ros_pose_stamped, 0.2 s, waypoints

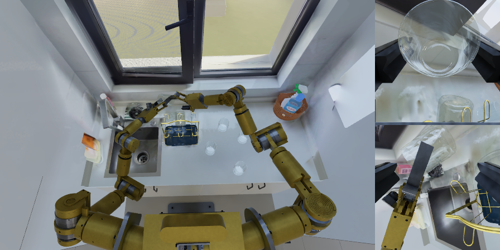R 625 69 257, 40 66 -64, -20 -62 -76, 89. L 683 138 214, 79 -54 -29, -30 -75 59, 66. Camera 8 2 1189, 45 1 -89, -3 -100 -2
right_pose: {position: {x: 0.6250, y: 0.0694, z: 0.2571}, orientation: {x: -0.888, y: 0.179, z: -0.142, w: 0.400}}
right_gripper: {position: 0.0892}
left_pose: {position: {x: 0.6834, y: 0.1377, z: 0.2136}, orientation: {x: 0.802, y: 0.025, z: 0.484, w: 0.350}}
left_gripper: {position: 0.0655}

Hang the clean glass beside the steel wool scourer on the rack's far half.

right_pose: {position: {x: 0.6272, y: 0.0754, z: 0.2684}, orientation: {x: -0.847, y: 0.264, z: -0.106, w: 0.449}}
right_gripper: {position: 0.0908}
left_pose: {position: {x: 0.6649, y: 0.1490, z: 0.2286}, orientation: {x: 0.745, y: 0.050, z: 0.518, w: 0.418}}
left_gripper: {position: 0.0250}
